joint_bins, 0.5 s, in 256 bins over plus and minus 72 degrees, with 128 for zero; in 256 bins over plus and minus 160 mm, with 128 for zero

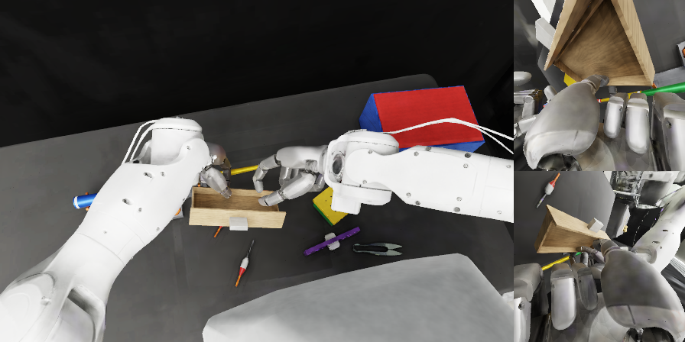R joints 93 -43 -19 96 -40 2 -17, 426 -4 192, -32 73 -60, -86 5 51, 23, tips -40 -79 197, -37 -107 195, -19 -77 100, 0 -79 94, 19 -84 81. L joints 71 -20 17 61 -85 48 -24, 478 57 108, -50 -16 -85, 86 3 -52, 4, tips -37 91 189, -36 101 190, -17 76 101, 2 78 95, 22 81 85. Camera 191 52 875, 38 -8 -92, -20 -98 0

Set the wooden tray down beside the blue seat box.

128 128 128 128 128 128 128 69 128 128 128 128 128 128 128 128 128 128 128 128 128 128 128 134 135 119 117 132 128 131 0 128 128 128 128 128 128 128 128 128 128 128 128 128 128 128
